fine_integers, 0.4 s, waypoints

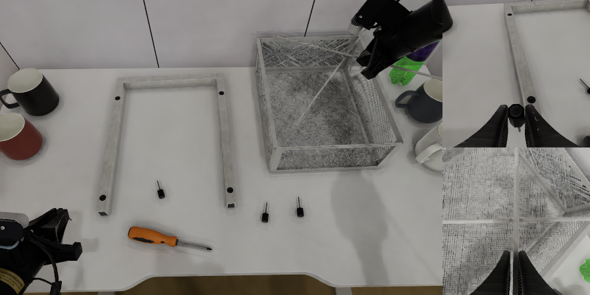R 498 -297 215, 49 15 -86, 71 -64 29, 4. L 214 281 127, 86 -10 -50, -11 -99 0, 13. Camera 20 4 643, 54 -1 -84, -3 -100 0
49769,-29732,21538,26558,12877,8028,373,21384,28117,12744,26688,-1449,15371,1284

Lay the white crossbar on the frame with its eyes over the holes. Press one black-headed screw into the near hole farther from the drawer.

46008,-14346,19914,27797,12874,9639,0,21385,28090,12752,26693,-1464,15379,0
